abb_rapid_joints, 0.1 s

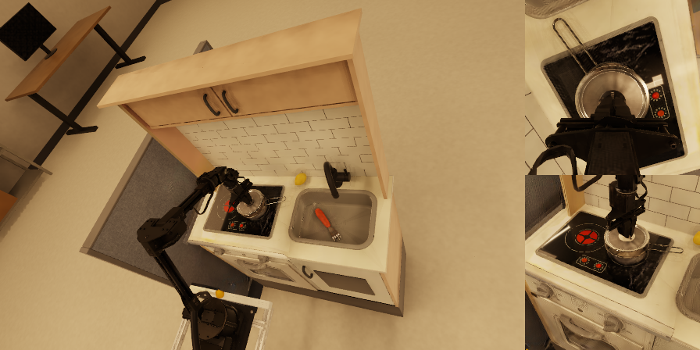R joints 3 23 5 2 61 -67, 357 17 128, -2 -1 -100, -93 37 1, 3. Camera -11 -499 844, 47 50 -73, 25 -87 -43
MoveAbsJ [3.1,23.4,4.8,2.0,61.3,-66.8], vmax, fine, tool0;
g_MoveTo 3.5;

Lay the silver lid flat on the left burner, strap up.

MoveAbsJ [3.1,22.5,4.8,1.9,61.3,-66.7], vmax, fine, tool0;
g_MoveTo 0.0;
